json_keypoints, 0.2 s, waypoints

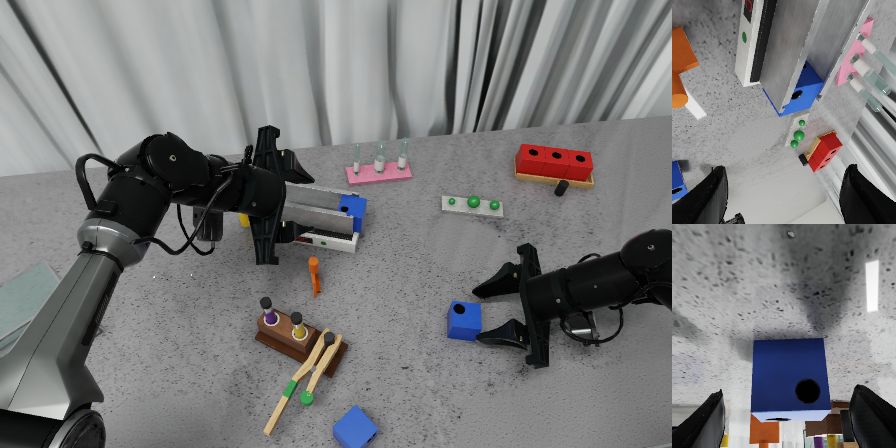R 282 -199 44, 19 62 -76, -96 28 -1, 61. L 423 38 156, 32 -60 -73, 88 -10 47, 59. Camera 8 50 657, 60 -8 -80, -14 -99 0
{"right": {"points": [259.0, -272.7, 135.5, 321.1, -210.0, 44.6, 243.1, -187.2, 43.4]}, "left": {"points": [384.5, 109.7, 244.6, 457.8, 33.9, 174.9, 388.1, 41.8, 138.1]}}

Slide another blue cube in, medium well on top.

{"right": {"points": [261.1, -268.0, 121.2, 321.9, -205.6, 29.2, 243.4, -183.4, 28.6]}, "left": {"points": [384.9, 109.8, 244.7, 458.1, 34.1, 174.8, 387.8, 41.6, 138.3]}}
